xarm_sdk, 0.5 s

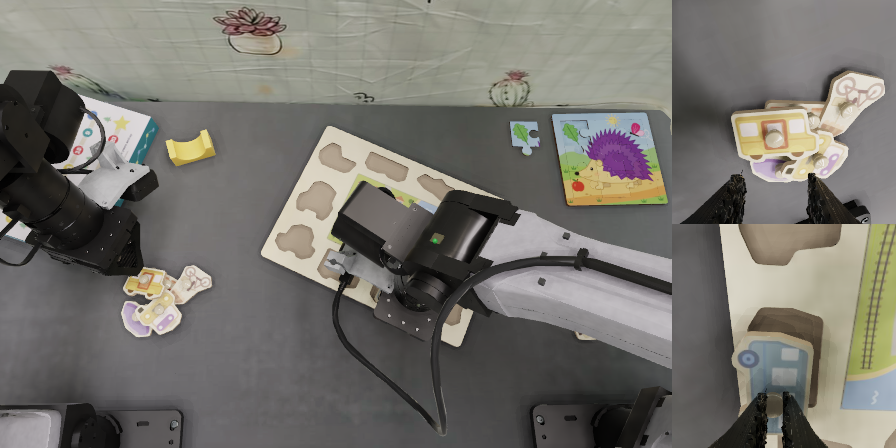R 162 -62 34, -3 2 -100, 89 -45 -4, 10. L 204 280 67, -24 -17 -96, -30 -93 24, 33. Camera 82 33 627, 29 -2 -96, -1 -100 1
right.set_servo_cartesian([161.8, -62.1, 34.0, -177.8, -0.1, 63.4])
right.set_gripper_position(94)
left.set_servo_cartesian([204.4, 279.7, 67.1, 166.2, 9.8, -20.1])
left.set_gripper_position(295)

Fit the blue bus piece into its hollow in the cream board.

right.set_servo_cartesian([168.1, -57.2, 33.2, -179.8, -0.5, 64.7])
right.set_gripper_position(0)
left.set_gripper_position(289)
